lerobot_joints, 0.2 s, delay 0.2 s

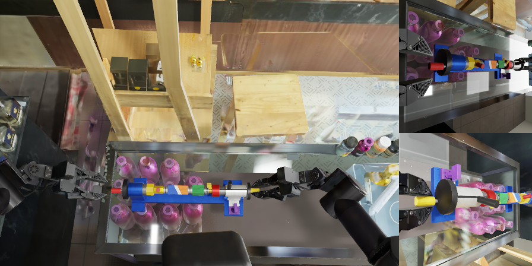R joints -24 -59 49 -85 -19 -7 58, 368 -208 66, 0 71 -70, 100 1 0, 17. L joints 75 102 35 -87 44 -27 -52, 344 320 148, 1 -70 -71, -100 -1 -1, 40. Camera 52 12 1342, 39 -1 -92, 2 -100 2
{"right_j1.pos": -23.6, "right_j2.pos": -59.5, "right_j3.pos": 48.6, "right_j4.pos": -85.3, "right_j5.pos": -18.8, "right_j6.pos": -7.3, "right_j7.pos": 58.2, "right_grip.pos": 17, "left_j1.pos": 74.8, "left_j2.pos": 102.3, "left_j3.pos": 34.8, "left_j4.pos": -86.6, "left_j5.pos": 43.9, "left_j6.pos": -27.1, "left_j7.pos": -51.5, "left_grip.pos": 39}

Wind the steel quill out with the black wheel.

{"right_j1.pos": -23.3, "right_j2.pos": -59.9, "right_j3.pos": 48.7, "right_j4.pos": -86.2, "right_j5.pos": -18.7, "right_j6.pos": -6.6, "right_j7.pos": 57.8, "right_grip.pos": 16, "left_j1.pos": 76.3, "left_j2.pos": 104.0, "left_j3.pos": 34.6, "left_j4.pos": -86.3, "left_j5.pos": 44.2, "left_j6.pos": -27.5, "left_j7.pos": -49.5, "left_grip.pos": 39}
